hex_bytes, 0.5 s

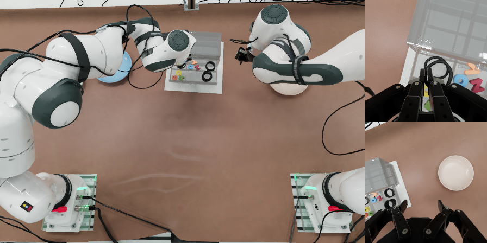R 262 877 537, 8 99 15, 90 0 -43, 88. L -57 961 618, -7 93 37, 99 1 16, 7. Camera 1046, -3 95 32, 100 3 0

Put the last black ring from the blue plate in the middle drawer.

8047FA800800800800001802805858800800800FFF
